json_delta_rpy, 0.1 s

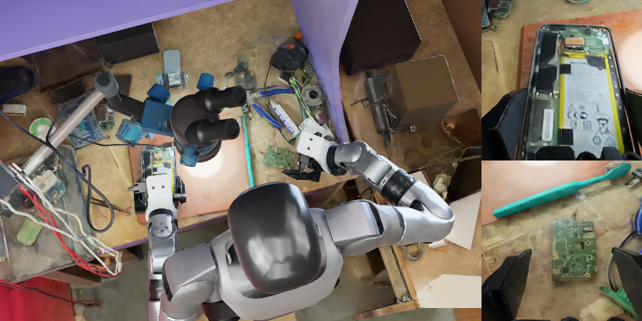R 207 -116 41, 38 66 -65, 86 -50 -1, 65. L 234 169 34, 81 -9 -57, -19 -98 -11, 74. Camera -104 81 1288, 26 -7 -96, -27 -96 0

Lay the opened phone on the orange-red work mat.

{"left": {"position": {"x": -0.5, "y": -1.6, "z": -1.9}, "rotation": {"roll": 0.0, "pitch": 0.0, "yaw": -0.2}, "grip": 0.41}}
